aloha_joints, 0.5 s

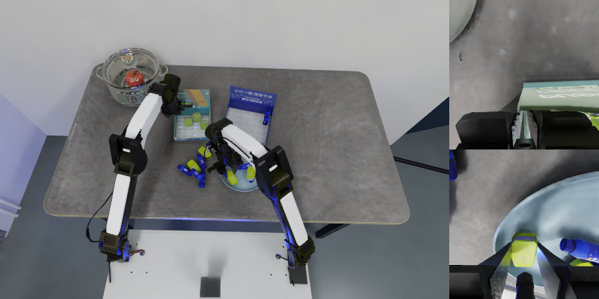R joints 38 132 109 -83 -3 4, 294 -66 24, -30 -12 -95, 53 -84 -6, 31. L joints -15 146 140 -63 -6 -16, 561 172 59, 34 0 -94, 3 -100 1, 2. Camera -106 -33 981, 47 -1 -88, 2 -100 2
[-0.257, 2.544, 2.449, -1.105, -0.106, -0.273, 0.02, 0.659, 2.309, 1.901, -1.445, -0.059, 0.066, 0.35]

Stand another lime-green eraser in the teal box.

[-0.257, 2.544, 2.449, -1.105, -0.106, -0.273, 0.00, 0.763, 2.191, 1.907, -1.340, 0.113, 0.168, 0.21]
